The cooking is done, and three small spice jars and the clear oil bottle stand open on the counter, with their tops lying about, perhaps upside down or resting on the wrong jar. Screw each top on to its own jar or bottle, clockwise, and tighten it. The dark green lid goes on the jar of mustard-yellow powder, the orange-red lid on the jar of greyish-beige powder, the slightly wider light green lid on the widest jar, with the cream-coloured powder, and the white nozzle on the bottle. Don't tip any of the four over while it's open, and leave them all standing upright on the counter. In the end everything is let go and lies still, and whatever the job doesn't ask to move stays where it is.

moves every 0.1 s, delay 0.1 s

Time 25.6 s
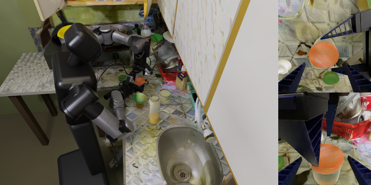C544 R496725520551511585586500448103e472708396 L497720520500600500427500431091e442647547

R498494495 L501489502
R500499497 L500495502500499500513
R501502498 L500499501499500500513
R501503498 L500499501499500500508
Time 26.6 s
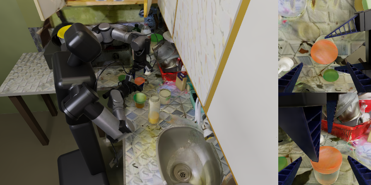C544 R495722519551511585586500448103e473708395 L497716520500600500427500432102e441643547

hold
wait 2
R501498497500500499500e502498496
R503490490503497497500e509492486
R502479481506494494500e516483471
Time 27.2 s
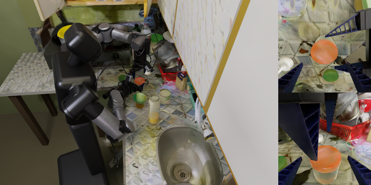C544 R495722518551510585586500449103e474706393 L497716520500600500427500431102e441643547

R499473473507490493500e520475461
R491472469506487493500e520467456
R486475467504486494500e518463457
R481480469502486496500e513464461
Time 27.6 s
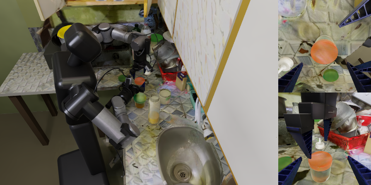C544 R494711506539498592592496461103e481696379 L497716520500600500427500431102e441643547

R483486474500489497500e508469469
R488493484499493499500e504480482
R493497494500497500500e501492493
R497499499
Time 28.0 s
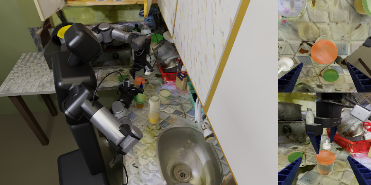C544 R488707497526497597596493474103e484686368 L497716520500600500427500431102e441643547

hold
hold
hold
R509506488498504502500e494498489
R527521459493511507500e480493466
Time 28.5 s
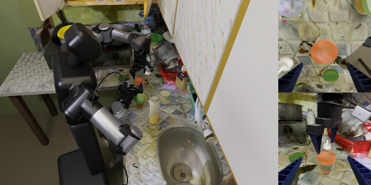C544 R489707497527497596596493473103e483685366 L497716520500600500427500431102e441643547

R536531436489516511500e469486451
R526526445491513509500e473486460
R509510475496506504500e487493483
R502502494
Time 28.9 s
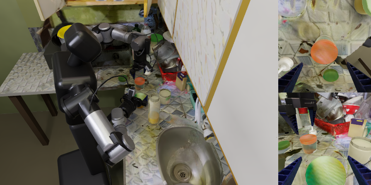C544 R499717477542512590591500458103e475681352 L497716520500600500427500431102e441643547

hold
hold
hold
R502509500e499505502
R503530501500501500500e497516508
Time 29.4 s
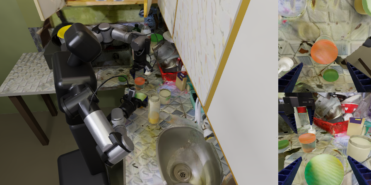C544 R499717477543512590590500457103e474682352 L497716520500600500427500431102e441643547

R500548502e496523513
R497544501499500500500e497519512
R498523500e499509506
R500506500
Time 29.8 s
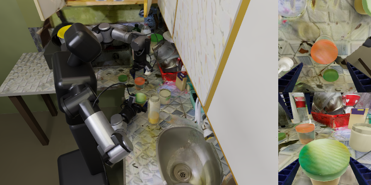C544 R499731477543512590590500457103e473688356 L497716520500600500427500431102e441643547

hold
hold
hold
R500500501500500500460
R499500501500500500460
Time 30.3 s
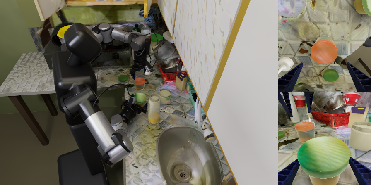C544 R499732477543512589590500457097e473688356 L497716520500600500427500431102e441643547

R500500500500500500460
R500500500500500500460
R500500500500500500460
R500500500500500500460
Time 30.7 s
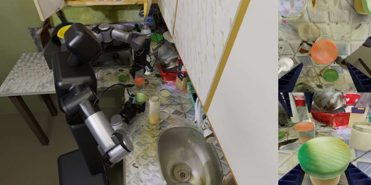C544 R499732478543512589590500457072e474689357 L497716520500600500427500431102e441643547

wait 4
R494496511500497500490e505501506
R480488532500491500490e514503517
R474483537501489500490e516503520
R485487521501494500490e509501511
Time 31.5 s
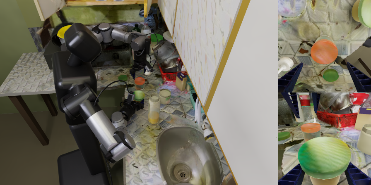C544 R495730485537513592593500463072e476689359 L497716520500600500427500431102e441643547

R496497505
hold
hold
hold
